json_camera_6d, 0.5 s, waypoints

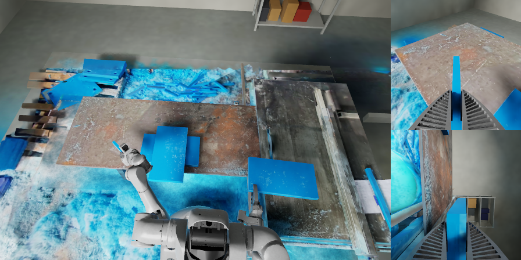R 350 347 1379, 13 -78 61, 2 -61 -79, 36. L -444 137 1432, -54 -10 83, 70 -61 38, 16. Camera 1459, 1 -53 -85
{"right": {"position": [0.350, 0.347, 1.379], "rotation": [-0.992, -0.116, 0.058, 0.025, -0.611, -0.791], "gripper": 0.036}, "left": {"position": [-0.444, 0.137, 1.432], "rotation": [-0.469, -0.788, -0.398, 0.697, -0.607, 0.382], "gripper": 0.016}}

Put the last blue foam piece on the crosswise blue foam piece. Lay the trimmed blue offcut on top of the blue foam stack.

{"right": {"position": [0.152, 0.336, 1.383], "rotation": [-0.933, 0.294, -0.205, -0.017, -0.609, -0.793], "gripper": 0.026}, "left": {"position": [-0.444, 0.136, 1.432], "rotation": [-0.470, -0.788, -0.397, 0.697, -0.608, 0.381], "gripper": 0.002}}
